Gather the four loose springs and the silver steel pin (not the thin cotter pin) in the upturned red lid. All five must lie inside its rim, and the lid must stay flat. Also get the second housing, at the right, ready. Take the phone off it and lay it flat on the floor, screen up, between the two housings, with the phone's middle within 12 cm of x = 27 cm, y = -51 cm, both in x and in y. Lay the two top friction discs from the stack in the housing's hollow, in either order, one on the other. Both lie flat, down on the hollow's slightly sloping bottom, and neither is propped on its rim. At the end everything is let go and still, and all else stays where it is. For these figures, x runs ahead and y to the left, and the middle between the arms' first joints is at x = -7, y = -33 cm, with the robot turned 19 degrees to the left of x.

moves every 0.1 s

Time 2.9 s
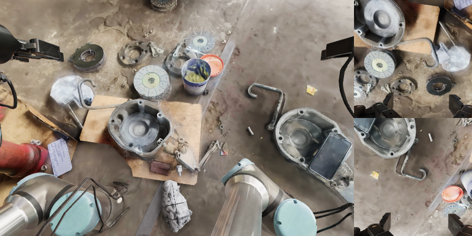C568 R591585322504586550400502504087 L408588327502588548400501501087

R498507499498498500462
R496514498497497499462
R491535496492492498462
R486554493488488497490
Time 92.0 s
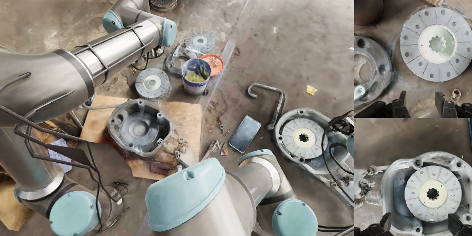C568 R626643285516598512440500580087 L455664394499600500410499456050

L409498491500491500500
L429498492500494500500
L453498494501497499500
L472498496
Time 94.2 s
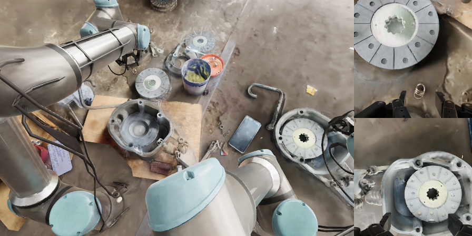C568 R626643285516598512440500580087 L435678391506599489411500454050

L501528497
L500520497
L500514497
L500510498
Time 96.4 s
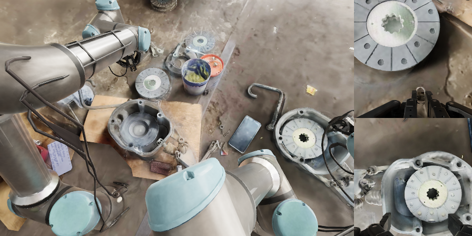C568 R626643285516598512440500580087 L435679390506599487411500455016

L499457503
L499469502
L499480501
L499488501
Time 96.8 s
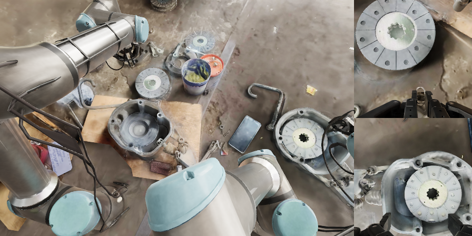C568 R626643285516598512440500580087 L434671390506599487411500455016

L499494501
L499496501
L500498501
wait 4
L507498502500502500490
L515498503500503500490
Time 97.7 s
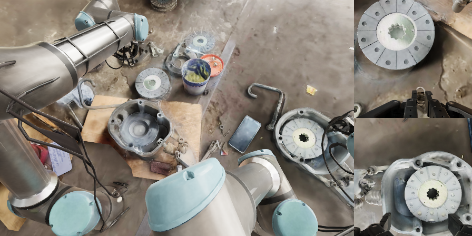C568 R626643285516598512440500580087 L435670391506599487411500455016

L538497508501509500490
L559498511502513500490
L581499515502518500490
L597498517503522500490
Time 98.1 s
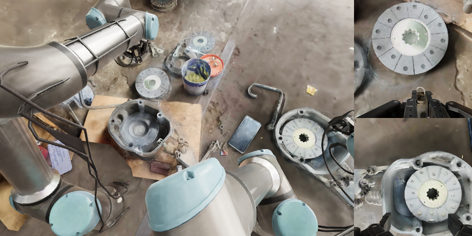C568 R626643285516598512440500580087 L444669393505599488408500462016

L607498517503525500490
L614498516504527500490
L617498512504529500490
L619498509504530500490
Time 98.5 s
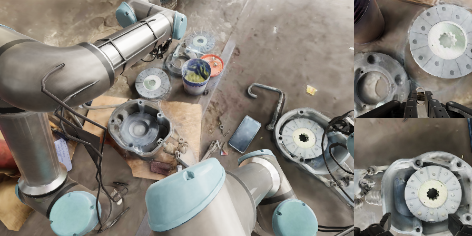C568 R626643285516598512440500580087 L473667398503600491401501485016

L620497502504532500490
L620497497504534500490
L618497486505536500490
L617498476505538500490
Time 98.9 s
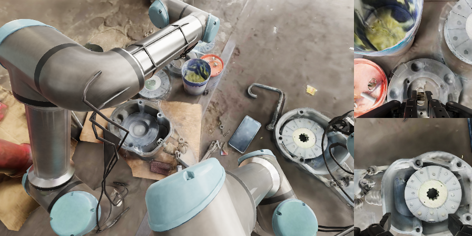C568 R626643285516598512440500580087 L502666398501600495401502513016

L608504470505538500490
L601510466505537500490
L578526471504529500490
L559540477503522500490
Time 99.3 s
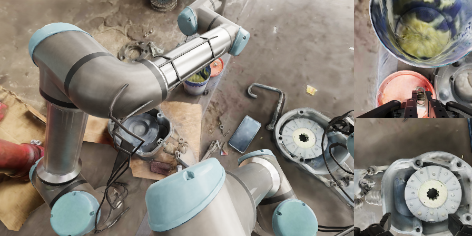C568 R626643285516598512440500580087 L526668391500600499409501542016

L537544485502514500490
L521545490501508500490
L510536494500504500490
L505527496
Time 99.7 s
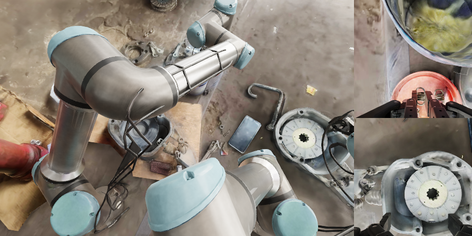C568 R626643285516598512440500580087 L533677389500600500413500549016

L502519497
L501513498
L500509498500501501514
L500507498500500501511
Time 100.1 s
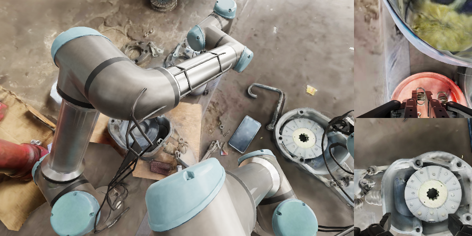C568 R626643285516598512440500580087 L533680388500600500413500550016

L500505498500500501511
L500505499499500501511
L500504499499500500506
L500504499
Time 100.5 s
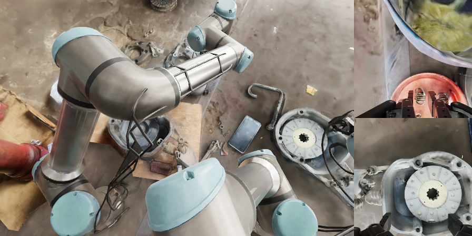C568 R626643285516598512440500580087 L533680388500600500413500550027

L500503499
L500503499
L500503499
L499503500
L499503500
L499503500
L499503500
L499503499
L500503499
L500502499
L500502499
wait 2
L500495500
L500488500
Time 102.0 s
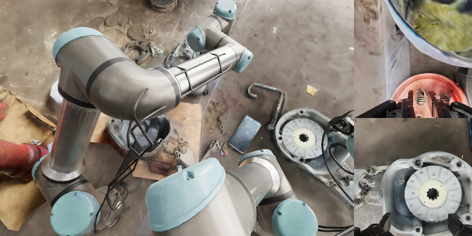C568 R626643285516598512440500580087 L533681388500600500413500550027

L500471502500500500540
L501454506500500500540
L503438518501500500540
L505429529501500500540
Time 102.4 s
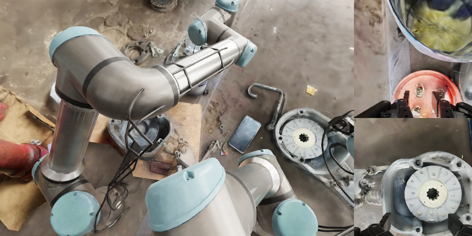C568 R626643285516598512440500580087 L534673389500600499413500550046

L506427537501500500540
L506429541501500500534
L505444535500500500521
L504455529500500500521
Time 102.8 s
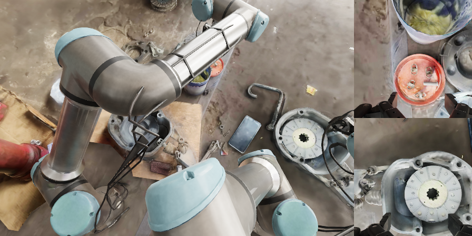C568 R626643285516598512440500580087 L535658397500600500413500550077

L502470519500500500511
L501482512
L500490506
L500495503
